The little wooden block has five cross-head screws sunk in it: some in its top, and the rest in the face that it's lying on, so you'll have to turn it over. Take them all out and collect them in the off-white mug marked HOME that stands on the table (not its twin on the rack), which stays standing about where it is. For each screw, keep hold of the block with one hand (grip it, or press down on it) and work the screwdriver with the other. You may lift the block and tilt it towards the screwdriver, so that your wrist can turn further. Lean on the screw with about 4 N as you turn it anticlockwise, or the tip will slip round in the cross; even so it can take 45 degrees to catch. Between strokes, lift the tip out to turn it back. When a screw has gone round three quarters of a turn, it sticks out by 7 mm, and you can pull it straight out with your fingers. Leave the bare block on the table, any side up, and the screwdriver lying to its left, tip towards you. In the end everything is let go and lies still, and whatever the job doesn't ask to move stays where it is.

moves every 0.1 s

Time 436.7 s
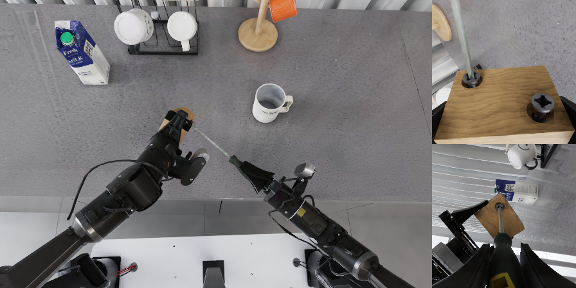C571 R518657289424500565517596520027 L475655311514567573452569446088

R501497502555503449490 L514497494501505498490
R500496502556503449490 L514497494501506497490
R500496502556503449490 L515496494501506497490
R499496501556503448490 L516496495501506497490
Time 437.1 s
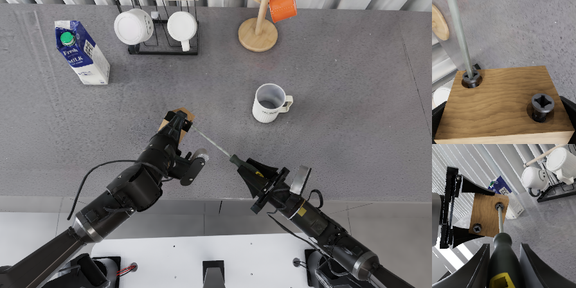C571 R518656290425500566558546567027 L474656311513567573451568445088

R499496500556503448490 L516495495501506497490
R499496500556503448490 L516495495501506496490
R499497500555503449490 L516495495501506496490
R499498501546503457490 L516495495501506497490
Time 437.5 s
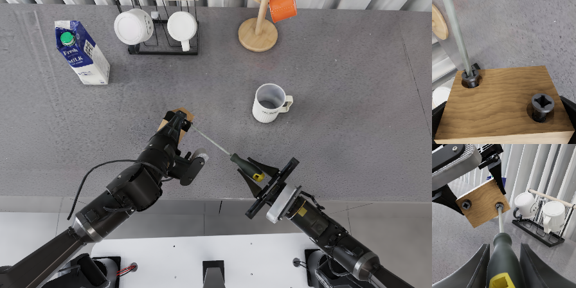C571 R518655289425499566562466570027 L474656311512568573452568445088

R499499500537503464490 L517495495501507497490
R499500501522502478490 L509494500501504496490
R500501502510501488490 L501494506502500496490
R501501503502501496490 L493494511502498496490
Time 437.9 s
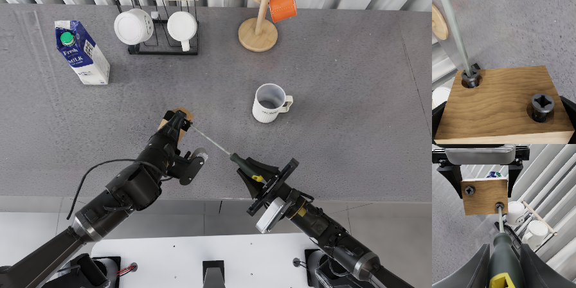C571 R518655289425498566551435556027 L474656311513567573452568445088

R500501502 L485494515502495496490
R500502501 L487495512501495497490
L491497508501497498490
R501501502 L497497504
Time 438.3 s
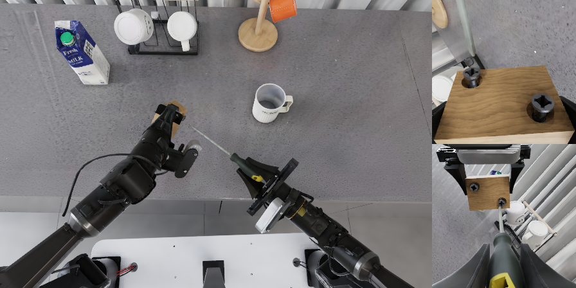C571 R517655289425499566550433556027 L470655314511566574455570444088

R501501502 L500497502
R501501502 L501497501
L500497501
L500497502
L500497502
L500497501
L500497501
L501498501
L500498502
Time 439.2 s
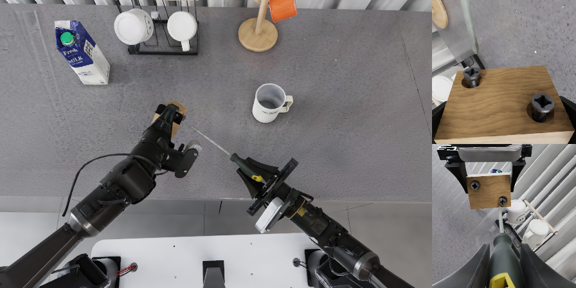C571 R517655289425500566549433556027 L470655314511566574456570444088

L500497502
L500497502
L501498501
L501498501
L500497501
R500499500495500505490 L495501502497495495490
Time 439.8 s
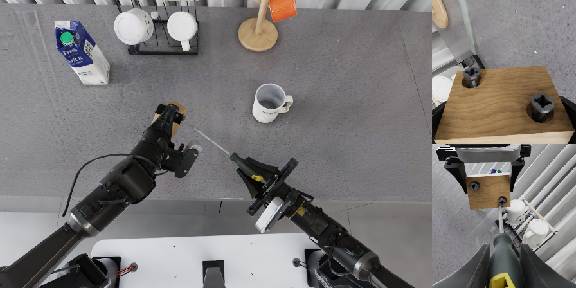C571 R518655289425500566550435557027 L470655314511566574456570444088

R500500500490499509490 L491504503495491491490
R500500500477499521490 L483512503488480481490
R500501499467498530490 L477519503482471472490
R500501499456497540490 L478525498476462463490
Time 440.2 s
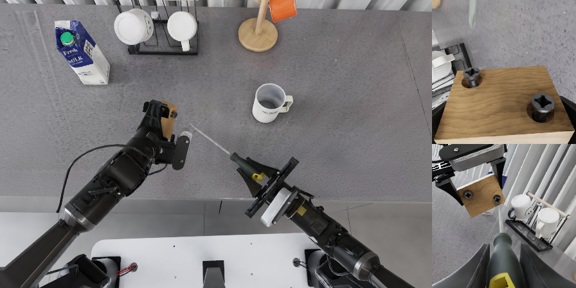C571 R518655290425500566562465570027 L465659315509572568485569429088

R500501499450496546490 L483529494472457457490
R499502499447496549490 L491528490470454453490
R499502498446496549490 L497525489470453452490
R499502498446496549490 L503520489470453452490
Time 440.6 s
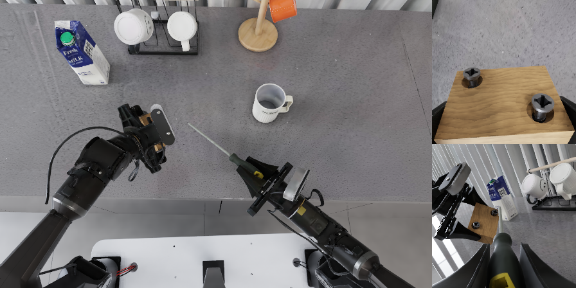C571 R518656290425500566559545567027 L461666312516584553552538423088

R499502498446496549490 L507516490469452451490
R499503498447496548490 L511510493469452450490
R499503497447496548490 L513505495469452450490
R498503497455496541490 L514497499468453449490
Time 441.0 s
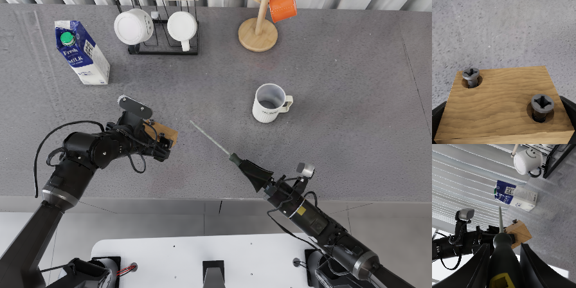C571 R518656290425499566517597520027 L463668310533585542591484461088

R498504496462497534490 L514492502468454448490
R498503496474497523490 L516485505468456447490
R498503496482498516490 L517480507469458446490
R499503497489498509490 L520478506471465451490
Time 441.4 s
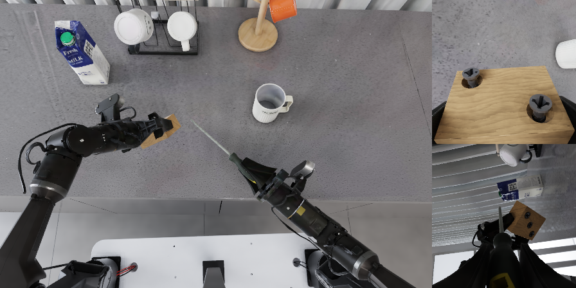C571 R518656290425499566488598488027 L465664313553574541575436518088

R499503497494498505490 L522477504475473456490
R499503497 L522480501480482465490
R499502497 L521483498485489472490
R500502497502499498490 L518486497489494478490
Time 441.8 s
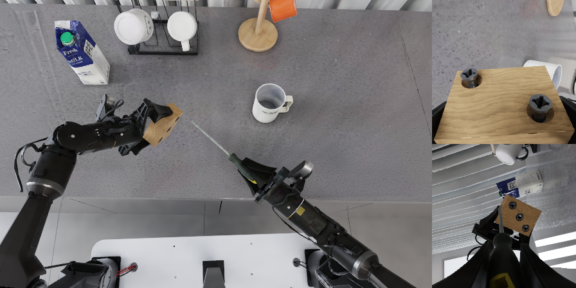C571 R517656290425499566483597481027 L469659316563564544548424543088

R500502497503499497490 L516489496491497482490
R500501497503499497490 L514491496493499486490
R499502497503499497490 L512492495494500488490
R500502497503499497490 L511492495495500489490
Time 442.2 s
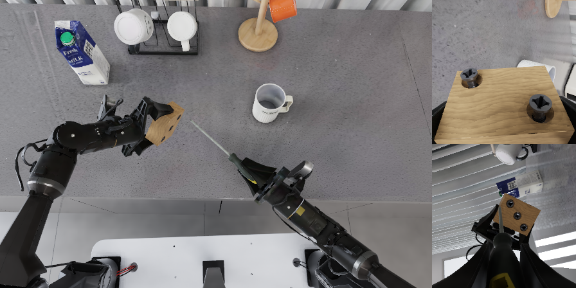C571 R517656290425499566483597481027 L470658316565563543544423546088

R500502497503499497490 L511492495496501489490
R499502497503499497490 L511491495496501489490
R499501497503499497490 L511492495496501489490
R499502497503499497490 L511492495496501490490
R500502497503499497490 L511492495496501490490
R500502497503499497490 L511492495496501489490
R500502497503499497490 L511492495497501490490
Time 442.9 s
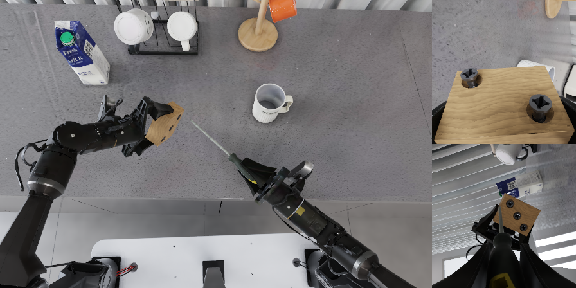C571 R517656290425499566483597481027 L470658316565563543543423547088

R499502497503499497490 L511492495497501490490
R499502497503499497490 L511492495497501490490
R500502497503499497490 L510492495497501490490
R500502497503499497490 L511491495497501490490
R500502497502499497490 L512489495497502490490
R500501497502499498490 L512488495498502490490
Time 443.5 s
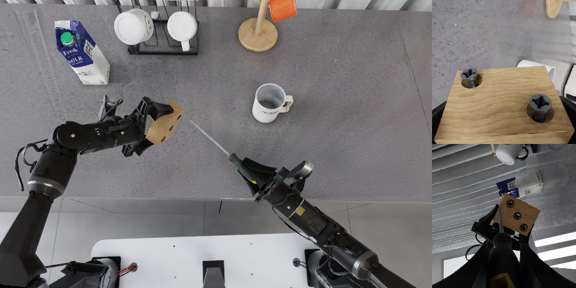C571 R517656290425500566484597482027 L470659316565563543543423547088

R500502497502499498490 L512487496498502489490
R500501498502499498490 L513486496499502490490
R500501498502499498490 L513485496499502490490
R500501498 L513484496499502490490
R500501498 L514484496499502490490
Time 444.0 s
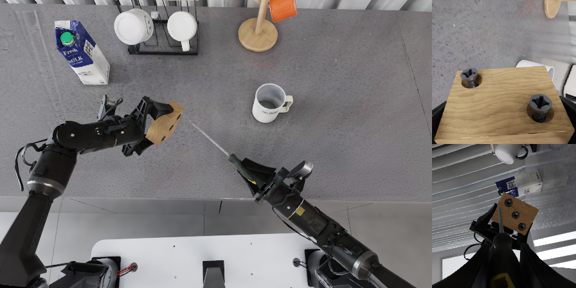C571 R517657290424500565484597482027 L470658316565562544543423547088

R500501498 L514485495499502490490
R500501498 L514485495499503490490
R500501498 L513486495498502490490
R500501498 L513486495498502490490
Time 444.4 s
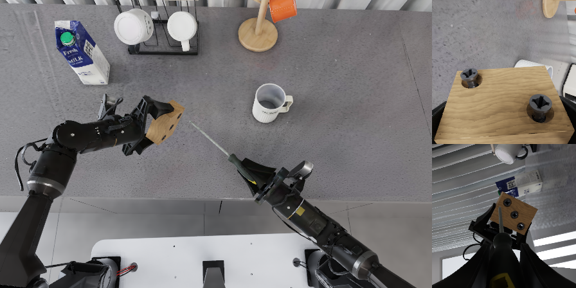C571 R517657290424500565484597482027 L470657316565562544543422546088

R500501498 L513487495498502490490
R500501498 L513487494498502490490
R500501498 L513487494498502490490
R500501498 L513487495498502490490
R500501498 L513487495498502490490
R500501498 L513487494498502490490
R500501498 L513487494498502490490
R500501498 L513487495498502490490
R500501498 L513487495498502490490
R500501498 L513487494498502490490
R500501498 L513487494498502490490
R500501498 L513487494498502490490
R500501498 L512487494498502490490
R500501498 L512488494498502490490
R500501498 L511488494498502490490
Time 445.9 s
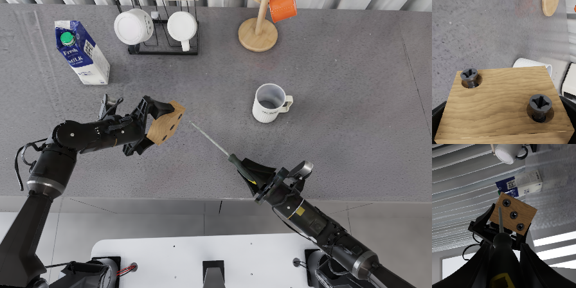C571 R517657290424500565484597482027 L471657316566562543542422546088

R500501498 L510489495499501491490
R500501498 L509489495499501491490
R500501498 L509490495499501492490
R500501498 L508490495499501492490
R500501498 L508490495499501492490
R500501498 L508490495499501492490
R500501498 L508490495499501492490
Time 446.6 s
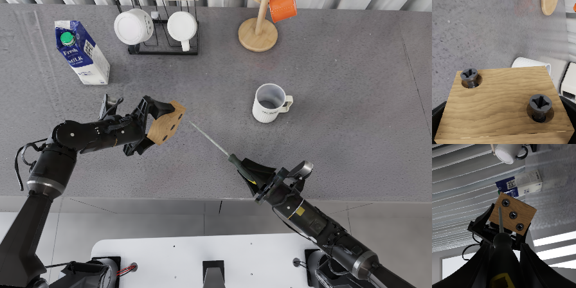C571 R517657290424500565484597482027 L471657316567561543542422546088

R500501498 L508490495499501492490
R500501498 L508491496499501492490
R500501498 L506493497499500494490
R500501498 L504495499499500496490
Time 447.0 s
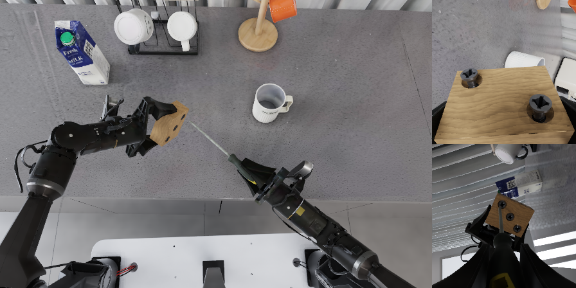C571 R517657290424500565484597482027 L473655315570558542539420546088

R500501498 L502496499499500497490
R500501498 L502497499499500497490
R500501498 L503497499
R500501498 L502497500
R500501498 L502497500
R500501498 L502497500
R500501498 L502497500
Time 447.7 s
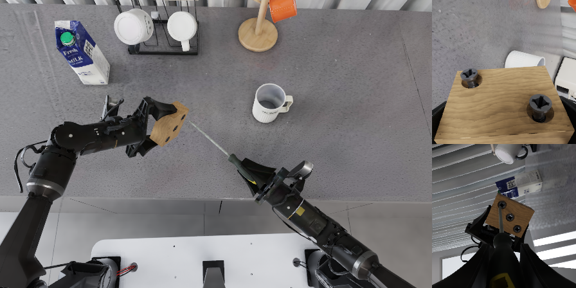C571 R517657290424500565484597482027 L473655314570558542539420546088

L502497500
R500501498 L502497500
R500501498 L502498500
R500501498
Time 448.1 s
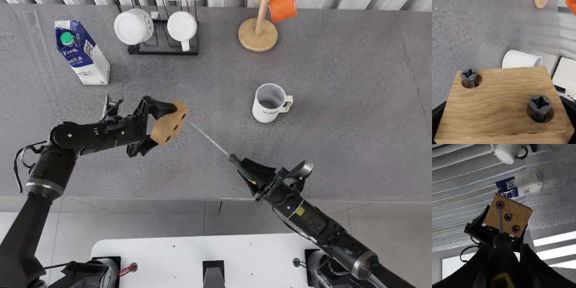C571 R517657290424500565484597482027 L473654315571557542537419546088

R500501498
R500501498
R500501498 L504499498
L506499495500502500490
L509499494500503500490
L512499491500504500490
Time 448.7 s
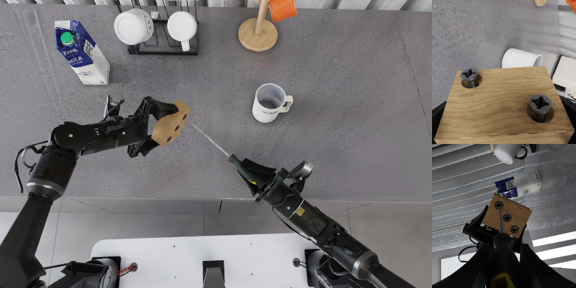C571 R517657289424500565485597482027 L474654314571557541538419546088

L519500487500506500490
L523500484500508500490
L518500487499506500490
R500498500 L512501491499504500490
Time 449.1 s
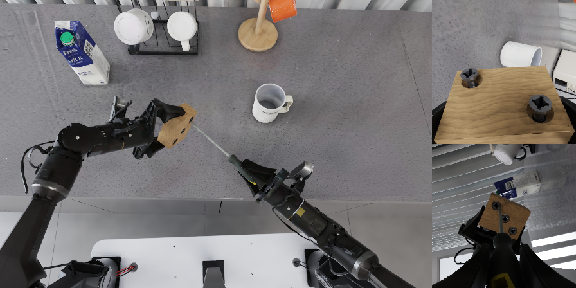C571 R518658289424500565486597483027 L478654313572556540539419544088

R500498500510501492490 L511501490499505500490
R500498500519501484490 L510501490499505500490
R501497501534502470490 L510501490499505500490
R501497501544502460490 L510501490499505500490
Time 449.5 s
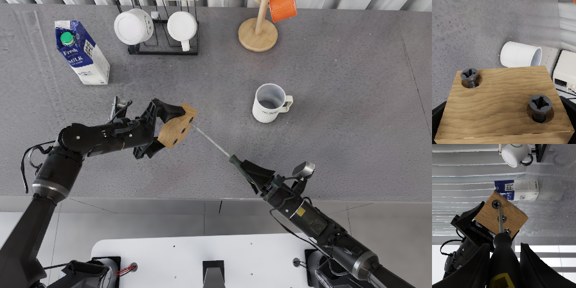C571 R518657290425500566507600507027 L478654313572556540539419544088

R501496502551503454490 L510501490499505500490
R501496502554503451490 L510501490499505500490
R500497502554503450490 L509501491499504500490
R500497501554503450490 L508501491499504500490
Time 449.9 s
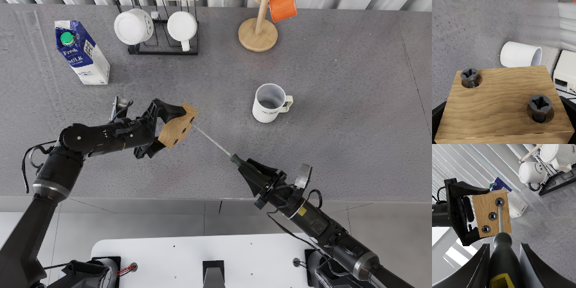C571 R519657290425500566552562559027 L478654313572556540539419543088

R499497501554502450490 L507501491499504500490
R498496501554502450490 L507500492498504499490
R498496500554502450490 L506500492498504499490
R497496500554503450490 L506500492498504499490
